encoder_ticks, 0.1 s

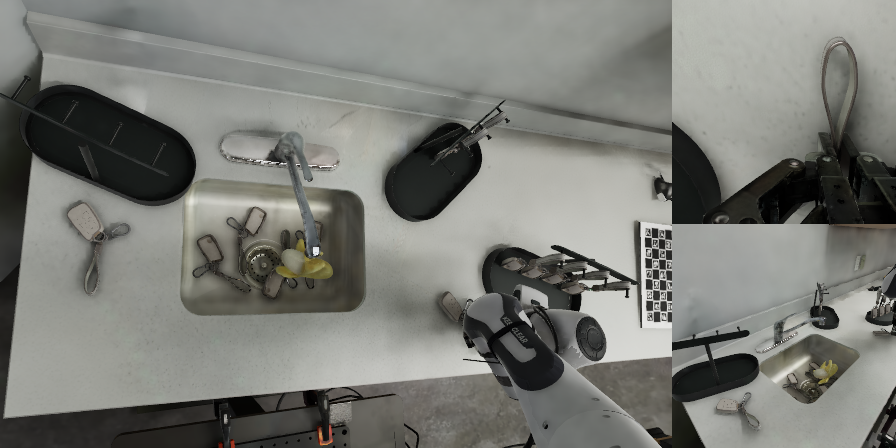R joints -27 26 -23 -127 13 154 -82, 343 -449 169, -2 -10 -99, -37 93 -8, 10. Camera 441 204 1018, 15 -36 -92, -4 -93 36
1738,2345,1788,601,2196,3805,1119,10

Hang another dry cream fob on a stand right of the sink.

1754,2314,1771,596,2176,3781,1135,0
